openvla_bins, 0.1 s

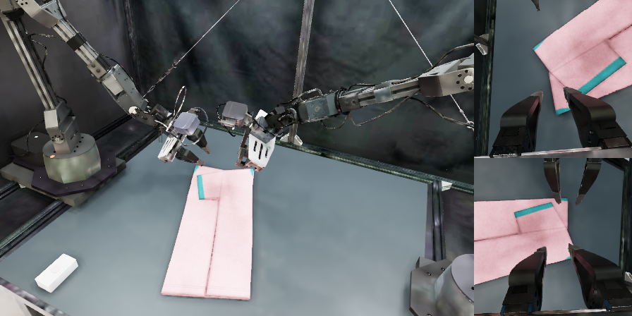R 8 1 835, -53 41 74, 21 -79 58, 31. L -91 -5 918, 73 54 42, -37 82 -43, 31. Camera 588, 2 -82 -57

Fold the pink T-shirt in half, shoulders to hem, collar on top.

129 127 132 127 123 126 141 128 128 128 124 126 127 140
